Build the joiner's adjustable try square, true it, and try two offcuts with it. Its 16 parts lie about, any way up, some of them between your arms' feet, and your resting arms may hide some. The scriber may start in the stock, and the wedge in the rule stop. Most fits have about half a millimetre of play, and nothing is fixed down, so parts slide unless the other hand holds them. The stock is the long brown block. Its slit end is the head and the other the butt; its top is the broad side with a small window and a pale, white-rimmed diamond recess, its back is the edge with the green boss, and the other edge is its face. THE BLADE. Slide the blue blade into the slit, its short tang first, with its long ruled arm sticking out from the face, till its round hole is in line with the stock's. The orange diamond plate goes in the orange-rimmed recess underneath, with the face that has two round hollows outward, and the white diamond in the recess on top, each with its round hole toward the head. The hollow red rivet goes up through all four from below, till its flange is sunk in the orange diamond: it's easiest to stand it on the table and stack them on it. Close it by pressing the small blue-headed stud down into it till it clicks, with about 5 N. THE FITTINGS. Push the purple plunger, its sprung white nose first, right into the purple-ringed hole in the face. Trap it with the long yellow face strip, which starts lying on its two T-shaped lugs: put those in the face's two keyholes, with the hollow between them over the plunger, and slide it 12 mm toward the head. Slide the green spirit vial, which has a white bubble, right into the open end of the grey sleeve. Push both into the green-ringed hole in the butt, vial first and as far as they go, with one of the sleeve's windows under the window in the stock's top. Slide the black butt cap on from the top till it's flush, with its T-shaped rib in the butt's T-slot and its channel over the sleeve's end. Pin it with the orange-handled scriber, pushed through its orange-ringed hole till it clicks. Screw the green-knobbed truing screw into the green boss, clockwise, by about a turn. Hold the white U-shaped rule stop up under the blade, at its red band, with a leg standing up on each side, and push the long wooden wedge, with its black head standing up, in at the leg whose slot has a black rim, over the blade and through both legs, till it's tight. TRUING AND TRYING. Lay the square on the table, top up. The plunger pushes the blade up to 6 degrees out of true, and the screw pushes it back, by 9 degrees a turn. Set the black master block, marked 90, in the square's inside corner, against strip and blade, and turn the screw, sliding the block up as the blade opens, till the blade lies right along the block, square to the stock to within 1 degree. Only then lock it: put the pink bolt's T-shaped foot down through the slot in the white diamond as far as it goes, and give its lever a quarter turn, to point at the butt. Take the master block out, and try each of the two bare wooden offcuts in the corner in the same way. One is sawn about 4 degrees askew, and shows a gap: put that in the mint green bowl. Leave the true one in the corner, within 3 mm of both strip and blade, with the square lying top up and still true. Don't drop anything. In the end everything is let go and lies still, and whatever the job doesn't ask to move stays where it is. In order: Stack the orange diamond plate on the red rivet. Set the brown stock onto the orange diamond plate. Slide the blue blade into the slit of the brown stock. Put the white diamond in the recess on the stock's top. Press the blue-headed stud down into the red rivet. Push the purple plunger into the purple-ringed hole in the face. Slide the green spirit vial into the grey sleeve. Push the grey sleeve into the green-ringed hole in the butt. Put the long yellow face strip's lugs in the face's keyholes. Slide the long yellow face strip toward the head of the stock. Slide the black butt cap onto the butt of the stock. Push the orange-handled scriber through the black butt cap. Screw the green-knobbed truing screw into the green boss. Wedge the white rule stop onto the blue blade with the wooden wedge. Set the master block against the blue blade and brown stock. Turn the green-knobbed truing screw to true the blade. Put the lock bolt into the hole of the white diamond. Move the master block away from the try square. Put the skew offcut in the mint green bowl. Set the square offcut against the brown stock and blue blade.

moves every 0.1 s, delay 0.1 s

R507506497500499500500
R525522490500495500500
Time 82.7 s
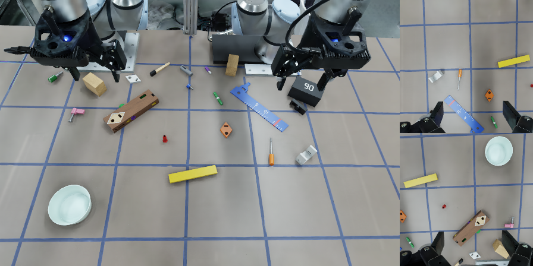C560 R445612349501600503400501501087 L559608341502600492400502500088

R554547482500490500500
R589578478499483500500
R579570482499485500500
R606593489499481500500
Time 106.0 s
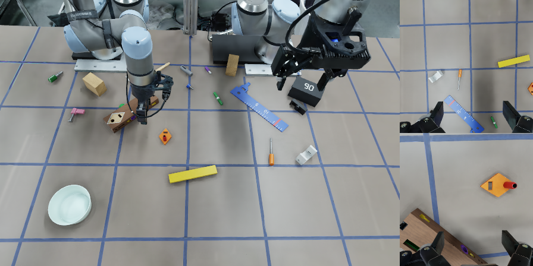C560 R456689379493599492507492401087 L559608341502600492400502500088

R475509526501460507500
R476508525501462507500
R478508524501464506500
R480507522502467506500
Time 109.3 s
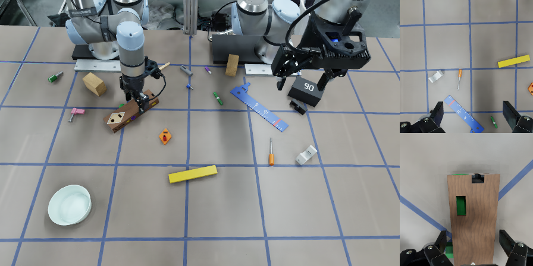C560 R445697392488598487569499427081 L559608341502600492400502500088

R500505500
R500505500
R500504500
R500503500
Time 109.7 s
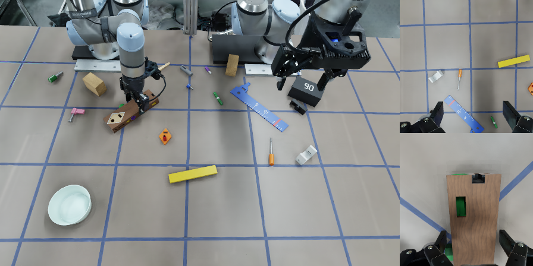C560 R445698392488598487569499427081 L559608341502600492400502500088

R500502500
hold
hold
hold
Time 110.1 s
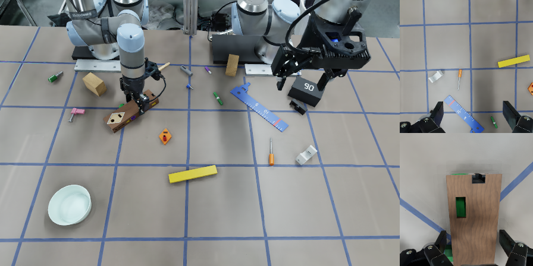C560 R444698392488598488569500427081 L559608341502600492400502500088

hold
R500500500500500500460
R500500500500500500460
R500500500500500500460
hold
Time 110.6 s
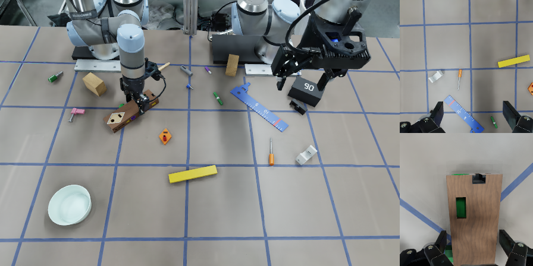C560 R444699392488598488569500427074 L559608341502600492400502500088

R500500500500500500460
R500497502500500500460
R500497501500500500460
R500497501500500500460
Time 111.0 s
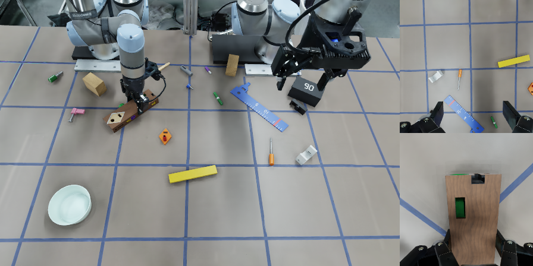C560 R444698392488598488569500427063 L559608341502600492400502500088

R500498501
hold
hold
hold
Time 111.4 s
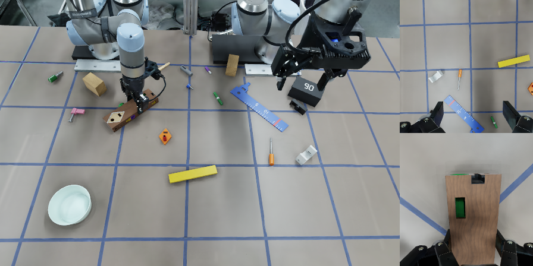C560 R444698392488598488569500427063 L559608341502600492400502500088

R500484500
R500469500
R501455499
R501446499
R501456499
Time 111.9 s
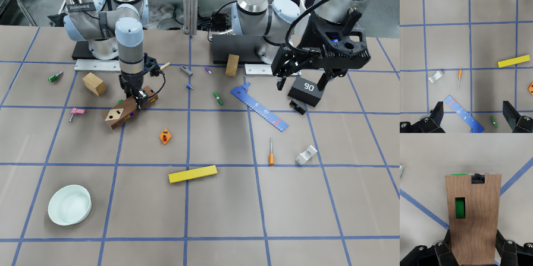C560 R444692393487599488569500427063 L559608341502600492400502500088

R500469500
R500482500
R500491500
R500496500
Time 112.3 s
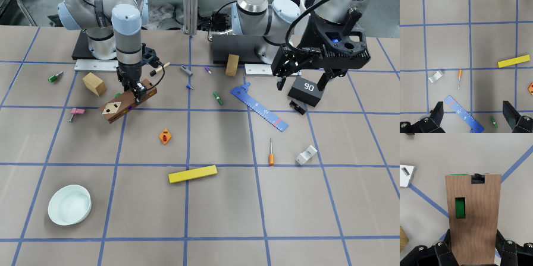C560 R444683393487598488569500427063 L559608341502600492400502500088

hold
hold
hold
hold
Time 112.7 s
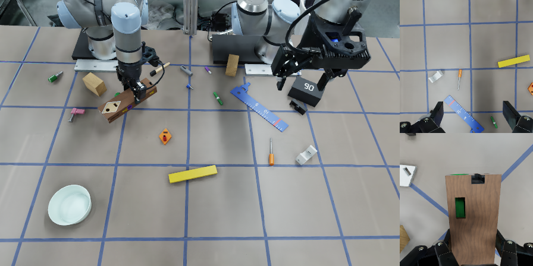C560 R445683393488598488569500428063 L559608341502600492400502500088

hold
R508503503500495500490
R527508513500481500490
R552515529500463500490
R574522548500446500490
R586525564500435500490
R584525572500433501490
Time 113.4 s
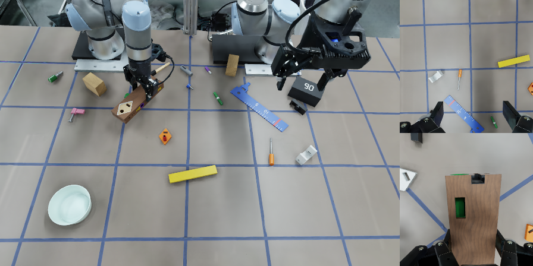C560 R455685398491598485585499448063 L559608341502600492400502500088

R568521565500444501490
R545515548500461501490
R526509530500476501490
R513505517500488500490
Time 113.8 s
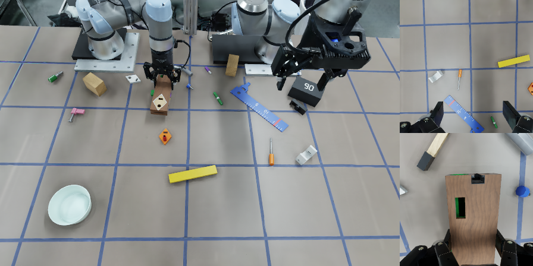C560 R473690412499598482600500493063 L559608341502600492400502500088

R506503509500494500490
R502502505
R500502503
R500502501
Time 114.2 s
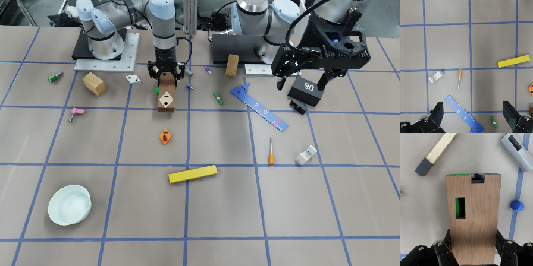C560 R475691415500598482600500501063 L559608341502600492400502500088

R499501500
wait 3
L500500501500501500500
L501500502500504500500
L503500505501509499500
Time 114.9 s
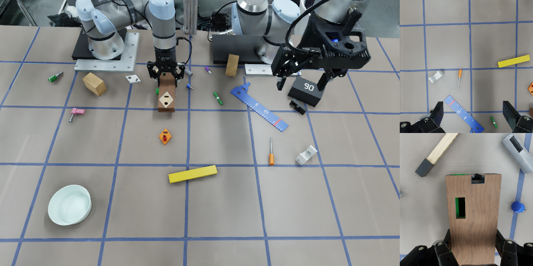C560 R475691415500598482600500501063 L559608341502600492400502500088

L504500508501515499500
L506499511501521498500
L508499514502527498500
L509499517502532498500
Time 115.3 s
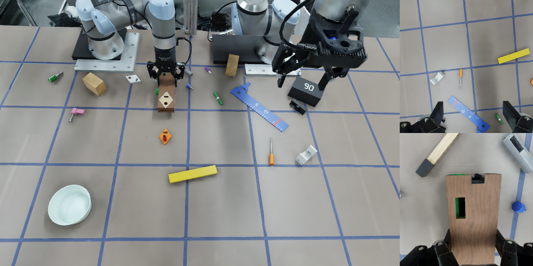C560 R475691415500598482600500501063 L560608343502600493401503514088

L510499519502536498500
L510499521502539498500
L510500522502541498500
L510500522503542498500
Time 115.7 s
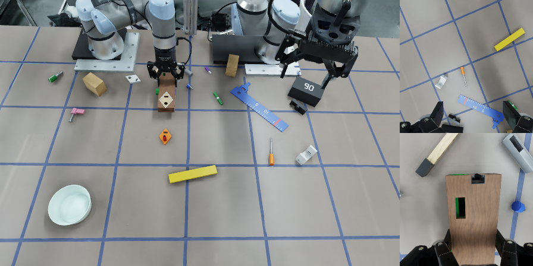C560 R475691415500598482600500500063 L562608347502600494410505543088

L510500522503543498500
L509500522503542498500
L509501521502540498500
L508501520502538498500
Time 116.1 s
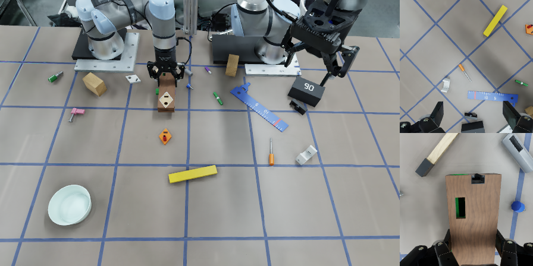C560 R475691415500598482600500501063 L564608352502600495431505572088

L507501519502534499500
L506501516502530499500
L505501513501524499500
L504500510501518500500
